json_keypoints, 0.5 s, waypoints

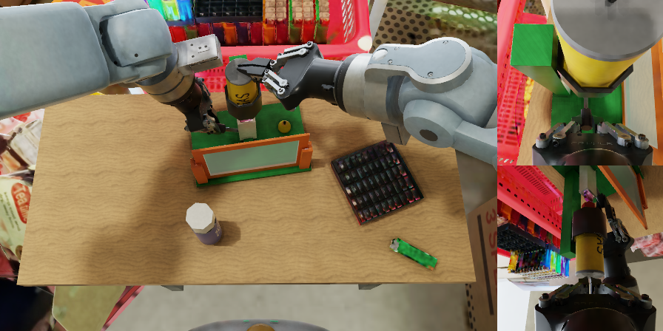R 497 3 774, 44 75 -49, -86 50 0, 4. L 491 59 587, 3 -25 -97, -99 -14 0, 16. Camera 136 -29 1364, 34 4 -94, -1 -100 -4
{"right": {"points": [444.7, -87.3, 832.9, 507.8, -2.8, 774.4, 487.0, 9.3, 774.4]}, "left": {"points": [486.7, 89.8, 703.3, 472.8, 56.9, 587.3, 508.5, 61.8, 587.3]}}

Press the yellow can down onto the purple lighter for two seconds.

{"right": {"points": [443.0, -88.4, 824.7, 505.3, -4.1, 765.1, 484.8, 7.9, 765.4]}, "left": {"points": [486.8, 89.1, 703.3, 474.5, 56.4, 587.3, 507.1, 60.9, 587.2]}}
